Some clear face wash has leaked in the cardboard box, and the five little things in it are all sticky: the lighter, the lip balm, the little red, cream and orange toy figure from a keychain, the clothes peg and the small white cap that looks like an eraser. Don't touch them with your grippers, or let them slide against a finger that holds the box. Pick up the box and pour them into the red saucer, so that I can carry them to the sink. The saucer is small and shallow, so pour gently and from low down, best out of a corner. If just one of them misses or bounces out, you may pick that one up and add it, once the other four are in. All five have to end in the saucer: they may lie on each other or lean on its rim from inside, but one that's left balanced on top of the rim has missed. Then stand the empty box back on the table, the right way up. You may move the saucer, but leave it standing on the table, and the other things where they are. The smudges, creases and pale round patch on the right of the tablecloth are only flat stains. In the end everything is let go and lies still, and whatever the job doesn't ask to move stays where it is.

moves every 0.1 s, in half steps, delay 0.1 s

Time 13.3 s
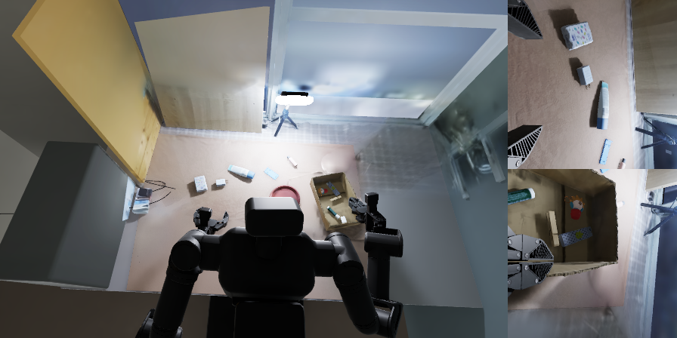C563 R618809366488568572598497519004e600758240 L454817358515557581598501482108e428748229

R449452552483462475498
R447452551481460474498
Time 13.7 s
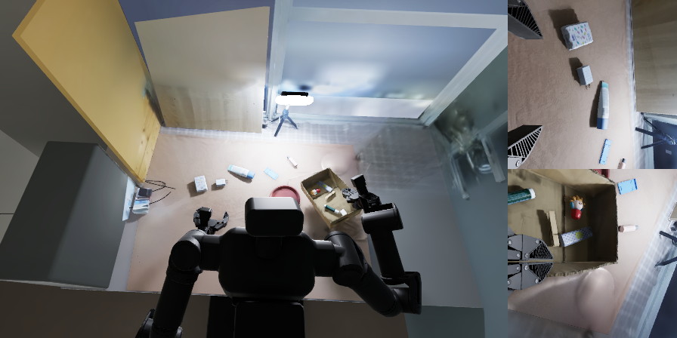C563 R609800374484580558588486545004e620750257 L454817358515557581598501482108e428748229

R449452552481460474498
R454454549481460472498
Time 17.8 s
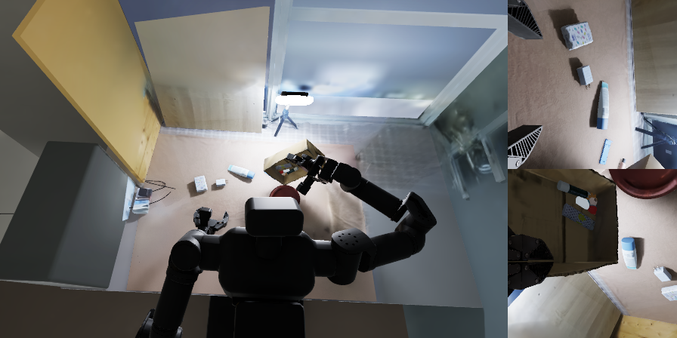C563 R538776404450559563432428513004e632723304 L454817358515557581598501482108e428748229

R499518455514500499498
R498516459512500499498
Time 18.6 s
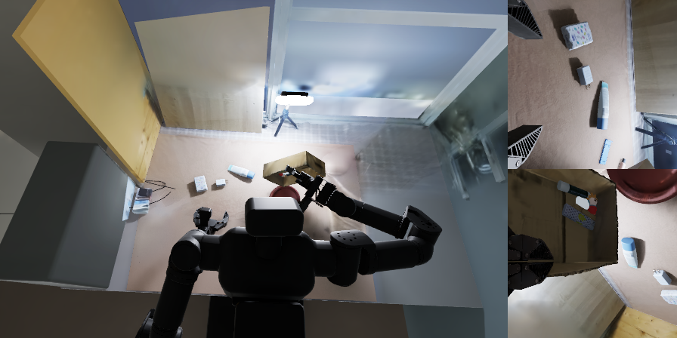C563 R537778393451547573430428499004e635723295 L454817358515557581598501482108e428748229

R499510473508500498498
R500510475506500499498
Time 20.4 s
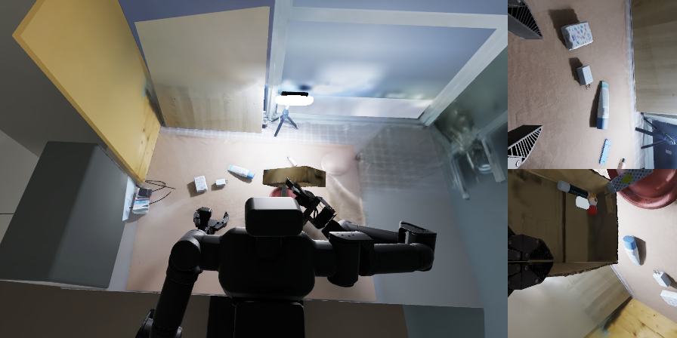C563 R536781380452531582429432484004e635728288 L454817358515557581598501482108e428748229

R499506486504500499498
R501508487504500499498
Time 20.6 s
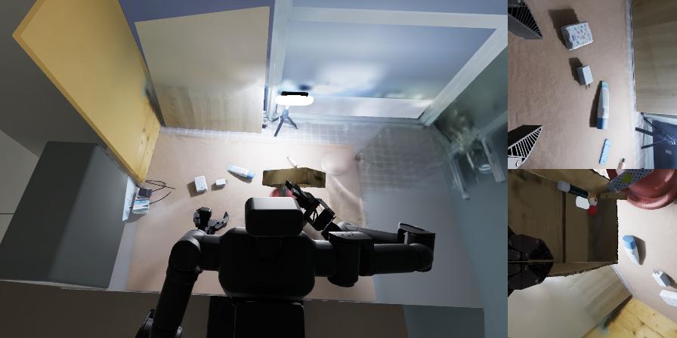C563 R536781379452529582429432482004e635728288 L454817358515557581598501482108e428748229

R500510484506500499498
R499508480508500500498
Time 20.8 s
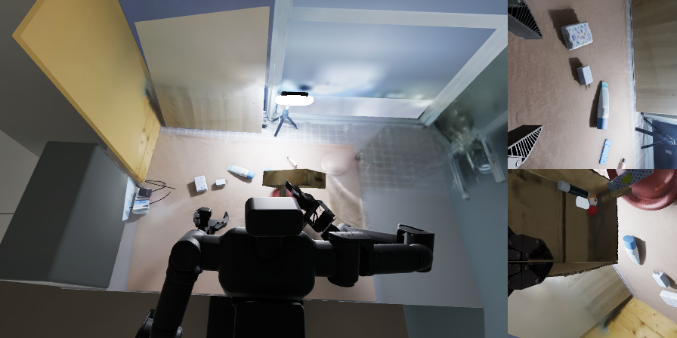C563 R536781378452528583428433481004e635729287 L454817358515557581598501482108e428748229

R497512472510500500498
R498514466512500499498
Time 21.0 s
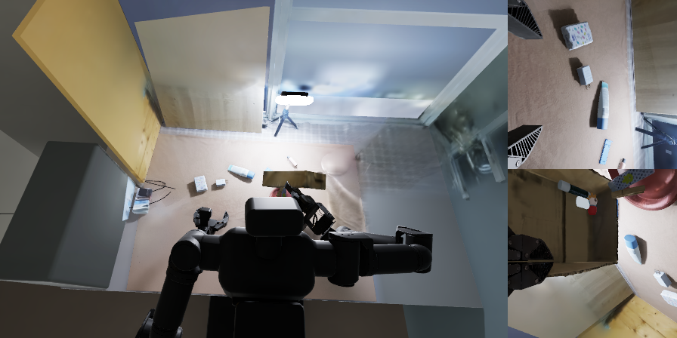C563 R536781376452524584428434478004e634730287 L454817358515557581598501482108e428748229

R497518462512502499498
R499520461514502499498e488534478
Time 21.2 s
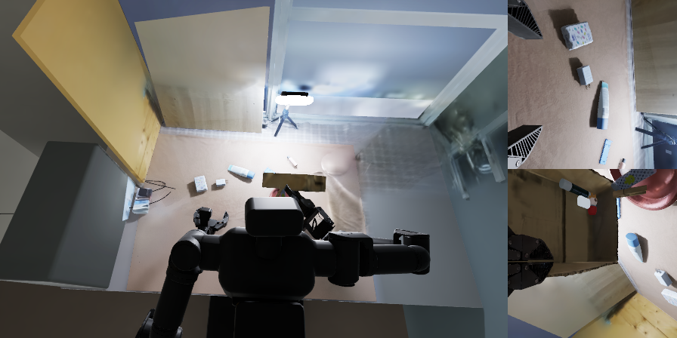C563 R536782373452519586428436474004e633733286 L454817358515557581598501482108e428748229

R497522462514500499498e486534477
R499522465514500499498
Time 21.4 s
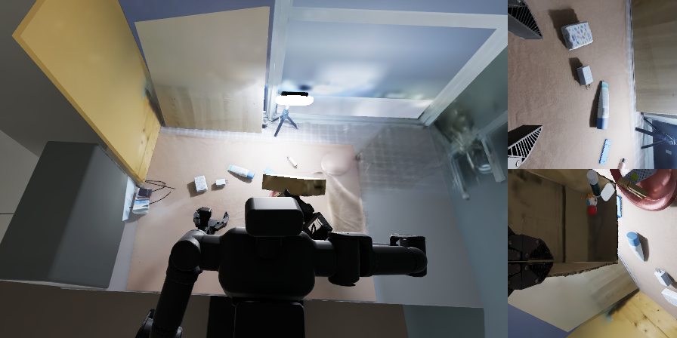C563 R535783369452514587428438470004e632736284 L454817358515557581598501482108e428748229

R499520465514500499498
R498520466514500499498
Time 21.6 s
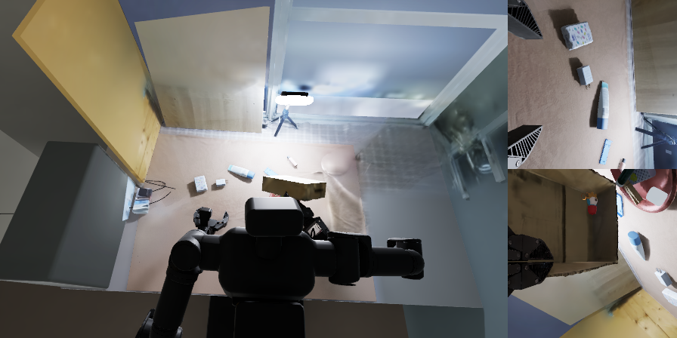C563 R535784366452509587427440466004e631739282 L454817358515557581598501482108e428748229

R498522466512502499498
R498522468512502499498
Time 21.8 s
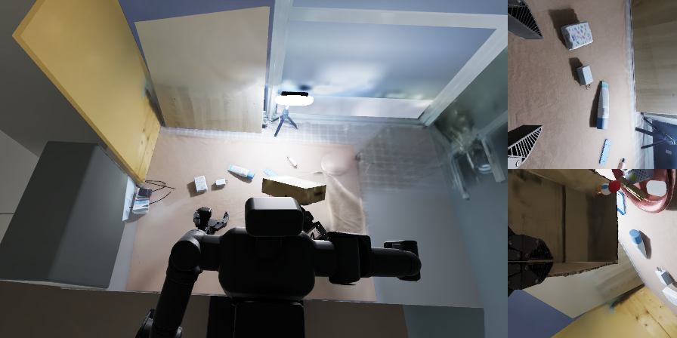C563 R535785363452504588427443463004e629743281 L454817358515557581598501482108e428748229

R499512473510500500498
R501502481508500498498
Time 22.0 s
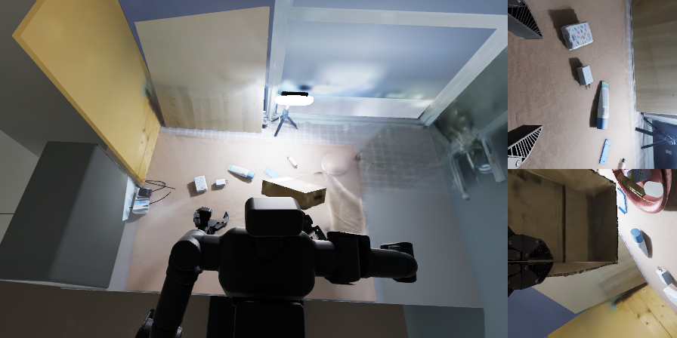C563 R534787360452500588427445460004e627745280 L454817358515557581598501482108e428748229

R501488487
R500482492504502501498
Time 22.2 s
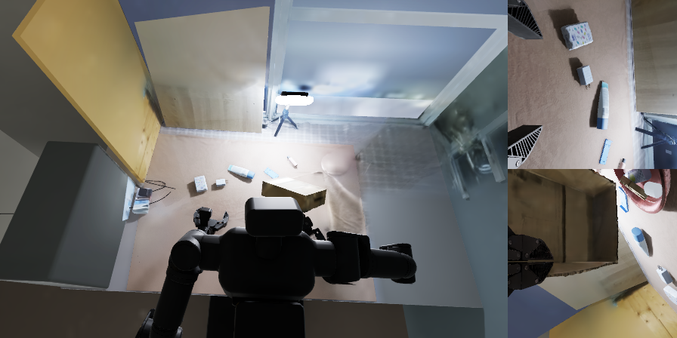C563 R534786358452498588427446458004e627746279 L454817358515557581598501482108e428748229

R502468500
R503462505
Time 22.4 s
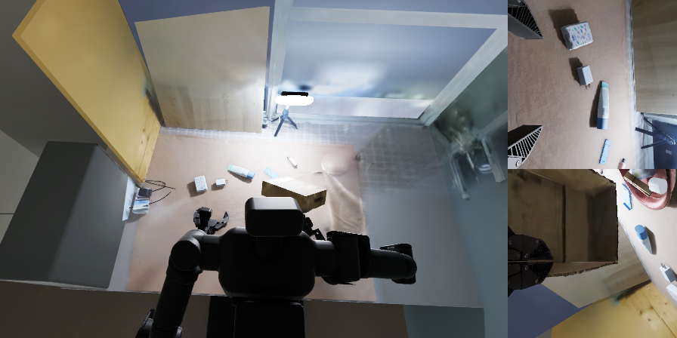C563 R534784357452496588427446458004e627745279 L454817358515557581598501482108e428748229

R503452512498500499498
R504446516496500499498
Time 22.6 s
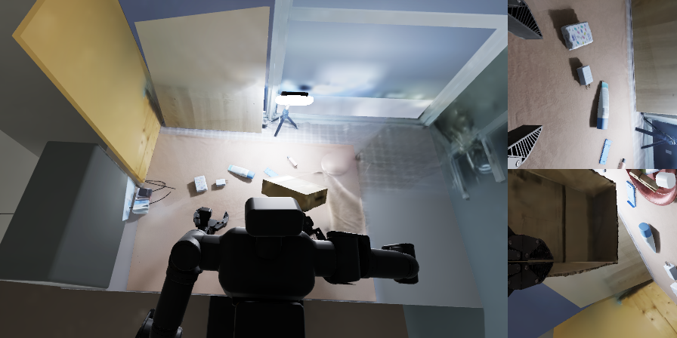C563 R534780358452497588427446458004e629743279 L454817358515557581598501482108e428748229

R506456515
R504470509
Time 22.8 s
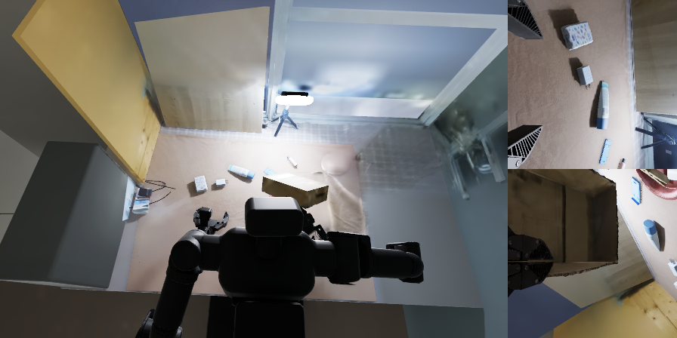C563 R534775359452498588427446459004e631740280 L454817358515557581598501482108e428748229

R503488505
R503496503
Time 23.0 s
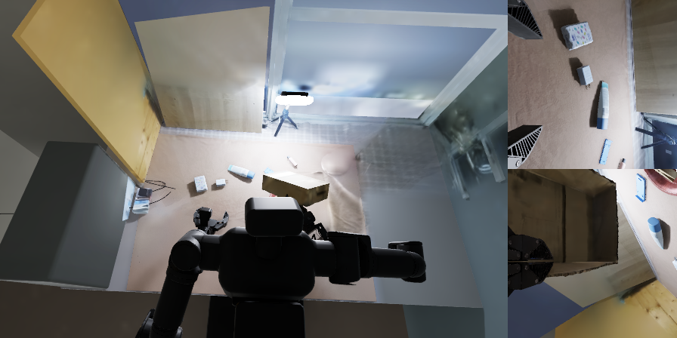C563 R534772360452498588427446459004e631738280 L454817358515557581598501482108e428748229

hold
hold
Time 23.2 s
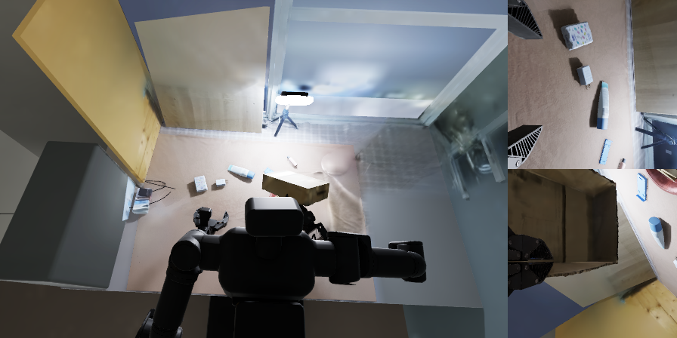C563 R535772360452498588427446459004e631738280 L454817358515557581598501482108e428748229

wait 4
R513502503494504510498
R524502506490508519498
R545506505484514535498
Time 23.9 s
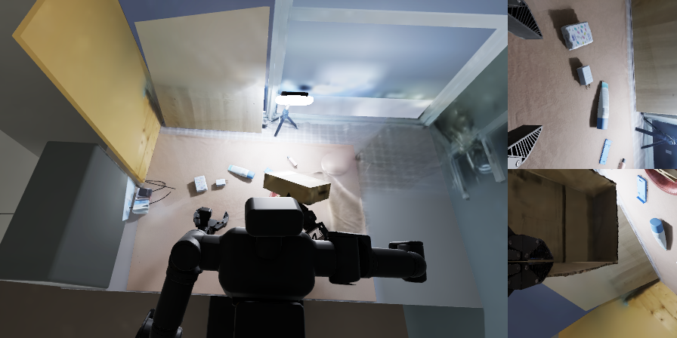C563 R537772361455498589428441462004e632738280 L454817358515557581598501482108e428748229

R562510509477520549498
R572514509473524556498
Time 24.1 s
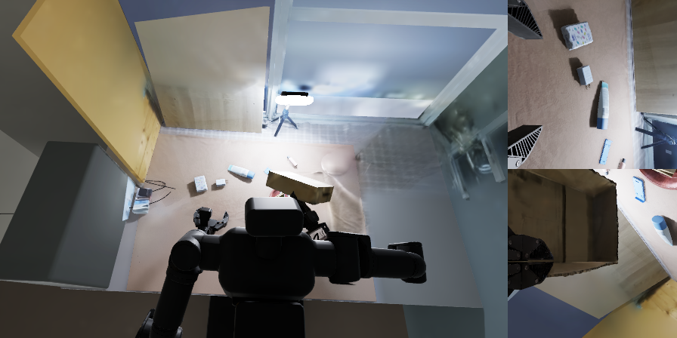C563 R545773363463498593439425474004e631738279 L454817358515557581598501482108e428748229

R574510508472526561498
R574512506472526561498
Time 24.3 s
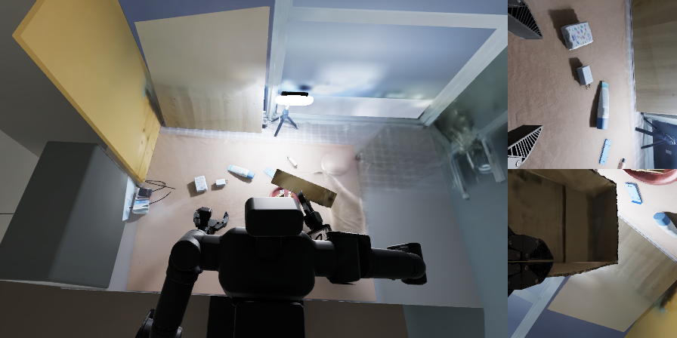C563 R551774364470499595451414484004e631738278 L454817358515557581598501482108e428748229

R576514506474526560498
R581514509474528562498
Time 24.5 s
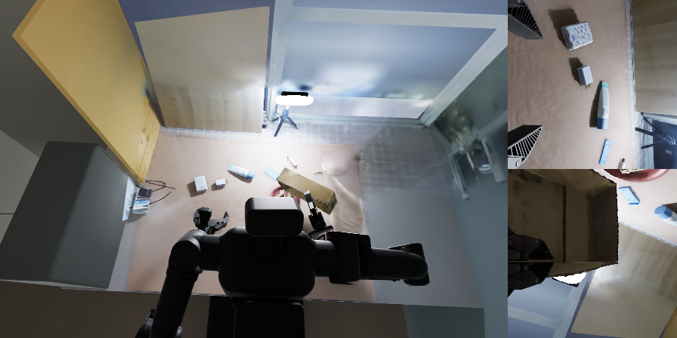C563 R559777365479504598469405497004e632736277 L454817358515557581598501482108e428748229

R587512509471530567498e529422491
R595512507469534574498e534394504
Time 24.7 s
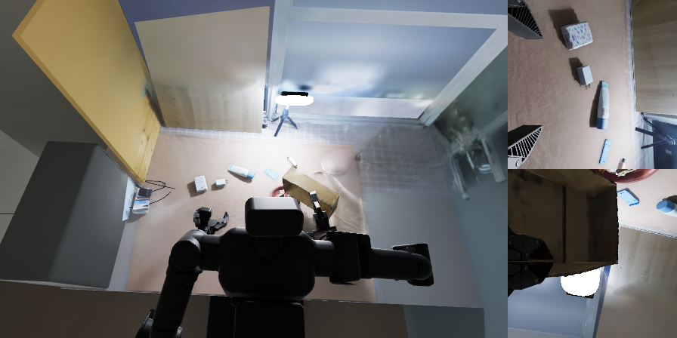C563 R567780366486511598490401509004e634730276 L454817358515557581598501482108e428748229

R605512507467538581498e533364518
R614514504465542589498e529342526
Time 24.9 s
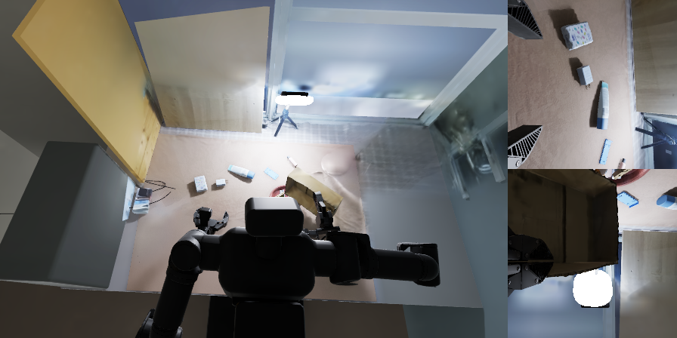C563 R571782366489516598503401517004e636725277 L454817358515557581598501482108e428748229

R632510508466550593498e518330524
R647516511464554594498e507340521
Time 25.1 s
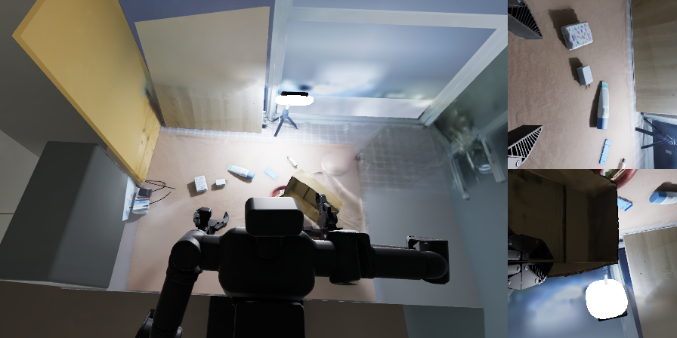C563 R578786365493528596533410528004e639712278 L454817358515557581598501482108e428748229

R645526511464554587498e499364519
R638542507467550581498e495404512
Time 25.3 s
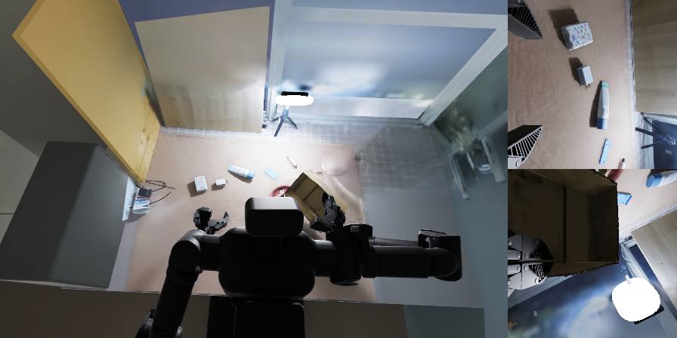C563 R586789365497536593553421532004e639704279 L454817358515557581598501482108e428748229

R627554503470542576498e493440506
R614576494471536567498e498484499
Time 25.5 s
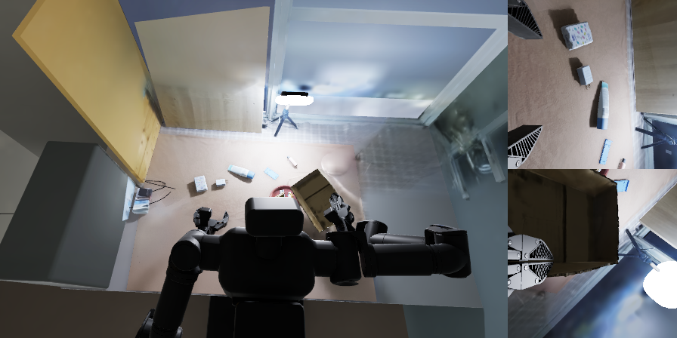C563 R597793365499546589578444530004e639696280 L454817358515557581598501482108e428748229

R602592487473530556498
R581602484475526550498
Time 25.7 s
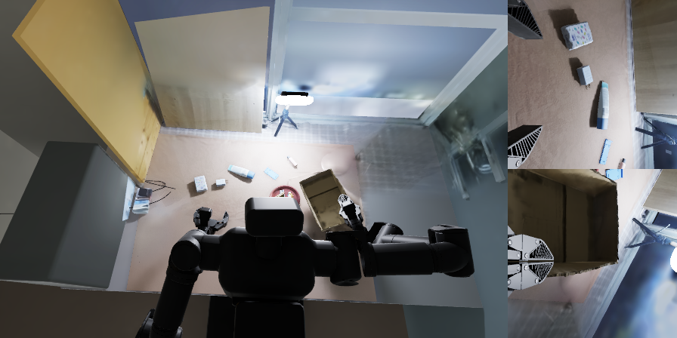C563 R610804364496557582594474523004e639696280 L454817358515557581598501482108e428748229

R571606486479524547498
R547594488485516533498
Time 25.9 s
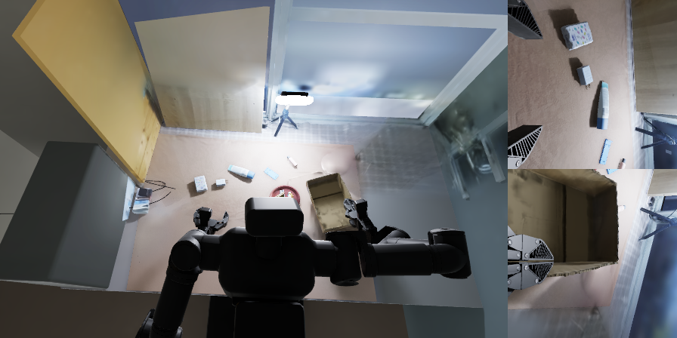C563 R616812363493562579598488518004e639699279 L454817358515557581598501482108e428748229

R529578493492508517498
R511556495496504507498
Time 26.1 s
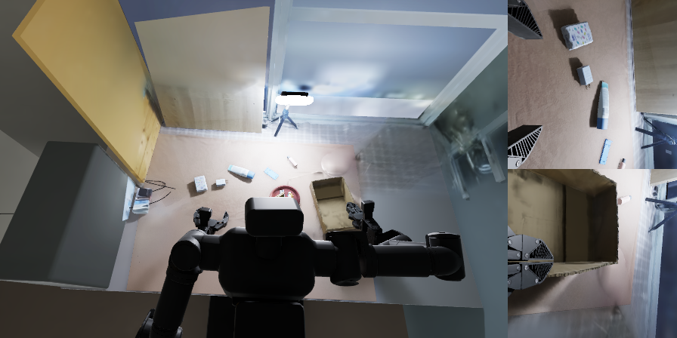C563 R620821362491564576599499513004e639705278 L454817358515557581598501482108e428748229

R506540499
R500522500
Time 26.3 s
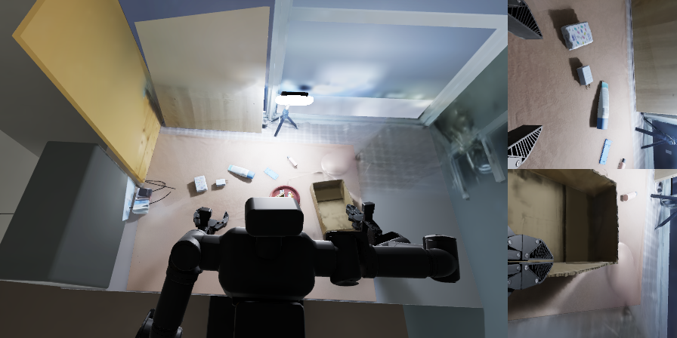C563 R621826362490565575599501512004e639710278 L454817358515557581598501482108e428748229

R500514498
R500506500
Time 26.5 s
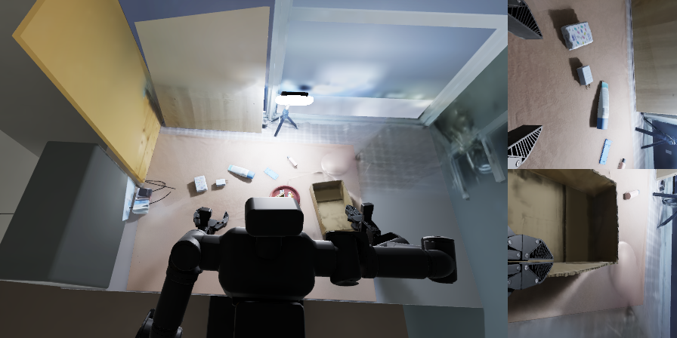C563 R621828362491565575599501512004e639712278 L454817358515557581598501482108e428748229

R498504500
hold
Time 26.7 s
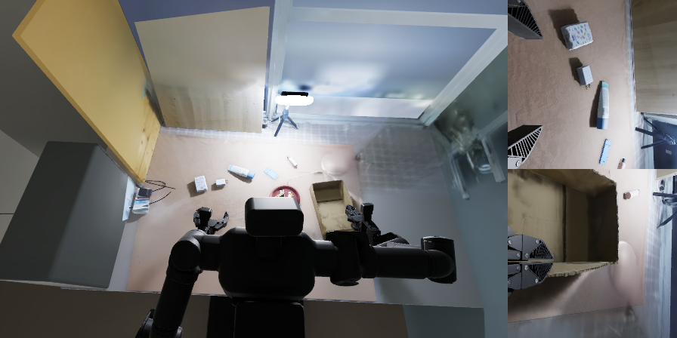C563 R621828362491565575599501512004e639712278 L454817358515557581598501482108e428748229

R500504498
R500504498
R500502498
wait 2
R500502498500500500540
R500502498500500500540
R500500498500500500532
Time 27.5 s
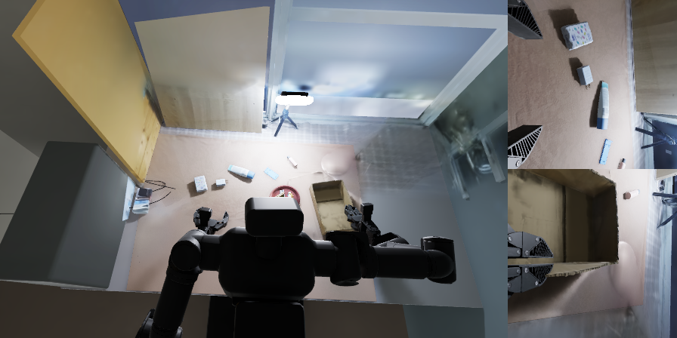C563 R621828362490565575599501512028e639713278 L454817358515557581598501482108e428748229

R500500500500500500514
R500500500500500500505
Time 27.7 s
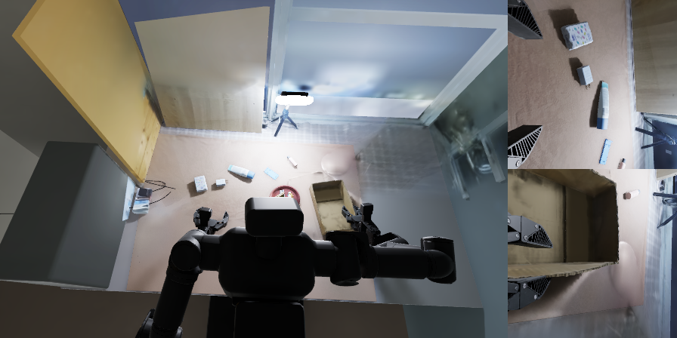C563 R621828362490565575599501512039e639713278 L454817358515557581598501482108e428748229

hold
hold
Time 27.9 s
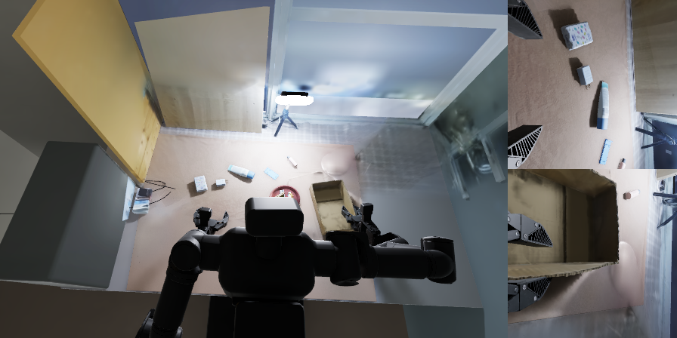C563 R621828362490565575599501512041e639712278 L454817358515557581598501482108e428748229

hold
R501486498
R500472494
R504442484500500500517
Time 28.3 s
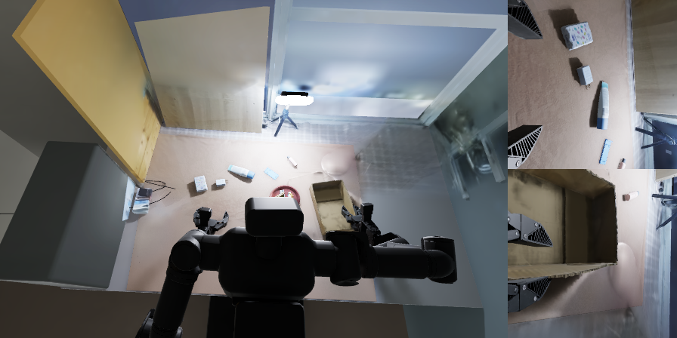C563 R620827362490565576599501512041e639710278 L454817358515557581598501482108e428748229

R506418474500500500517
R509406461500500498525
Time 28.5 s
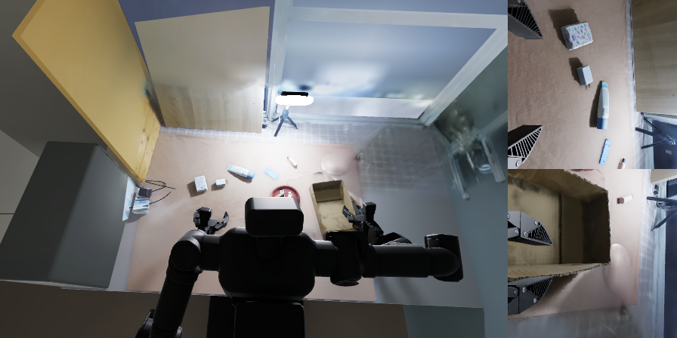C563 R621820360490564576599501512049e639704279 L454817358515557581598501482108e428748229

R508406449498500499518
R509432454498500499511
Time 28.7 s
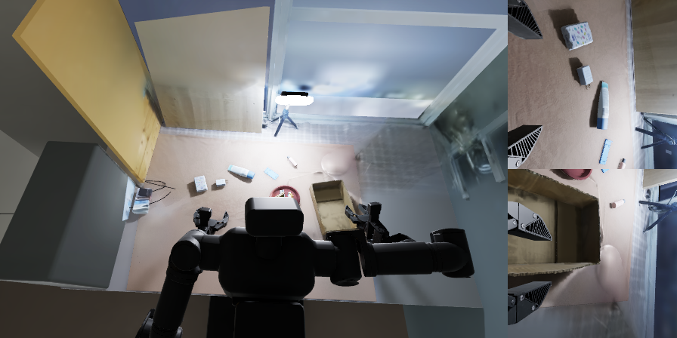C563 R621809357490564576599501513062e638693280 L454817358515557581598501482108e428748229

R508454465498500499505
R501480481
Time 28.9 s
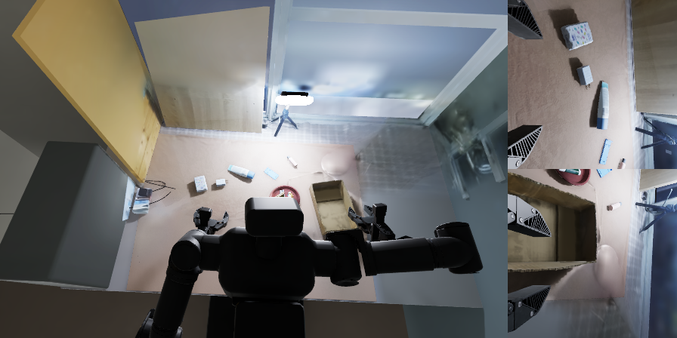C563 R622803352490564576599500512068e637685281 L454817358515557581598501482108e428748229

R502494493
hold
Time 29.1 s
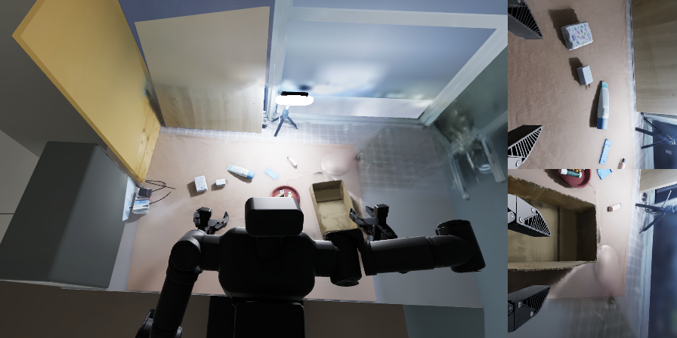C563 R622801351490565576599500512069e636683281 L454817358515557581598501482108e428748229

hold
hold
